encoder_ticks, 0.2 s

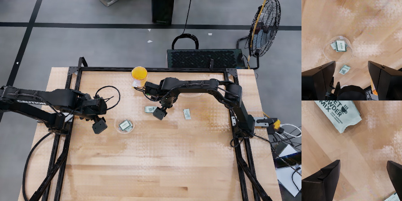R joints -16 123 92 -59 -1 16, 111 -73 44, -1 0 -100, 85 -53 -1, 55. L joints -2 67 60 -68 -10 -34, 16 233 175, 16 -26 -95, 83 55 -1, 56. Camera -291 -1 1050, 41 1 -91, 2 -100 0
1870,3451,3099,1372,2038,2229,55,2030,2810,2726,1275,1934,1658,56

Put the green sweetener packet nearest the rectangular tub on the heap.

1852,3341,2928,1437,2031,2489,56,2030,2810,2726,1275,1934,1658,56
